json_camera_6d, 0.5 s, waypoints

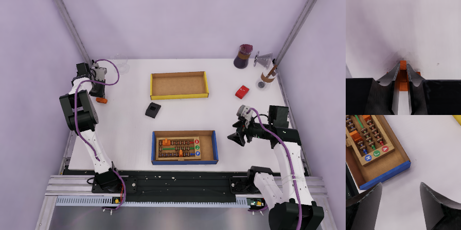R 251 68 869, -76 -12 63, 48 -76 43, 58. L -394 -111 1153, 11 -4 99, 98 17 -10, 10. Camera 966, -2 -49 -87
{"right": {"position": [0.251, 0.068, 0.869], "rotation": [-0.430, -0.634, -0.642, 0.480, -0.763, 0.432], "gripper": 0.058}, "left": {"position": [-0.394, -0.111, 1.153], "rotation": [0.165, -0.985, -0.057, 0.980, 0.171, -0.103], "gripper": 0.010}}

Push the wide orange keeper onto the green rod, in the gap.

{"right": {"position": [0.251, 0.068, 0.869], "rotation": [-0.429, -0.636, -0.642, 0.481, -0.762, 0.433], "gripper": 0.058}, "left": {"position": [-0.371, -0.147, 1.132], "rotation": [0.051, -0.837, -0.545, 0.997, 0.070, -0.015], "gripper": 0.000}}
